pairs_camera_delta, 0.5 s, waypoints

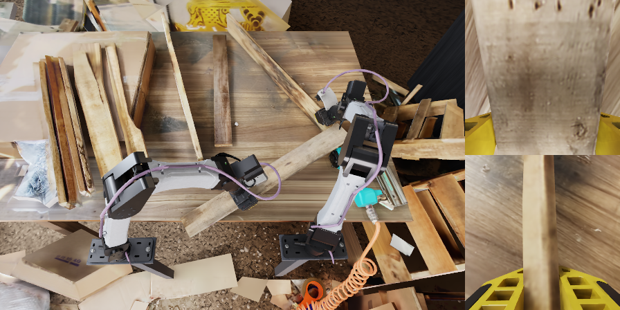R 352 -162 1037, -23 -12 96, 86 -50 15, 20. L 38 130 914, 27 33 90, 50 75 -43, 76. Camera 903, -1 -50 -87

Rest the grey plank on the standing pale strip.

R: position x=+1 y=-25 z=-30 rotation rx=-1.1 ry=-1.9 rz=+1.4 grip=-20 | L: position x=+1 y=-34 z=-47 rotation rx=-3.7 ry=+0.6 rz=+0.8 grip=-41
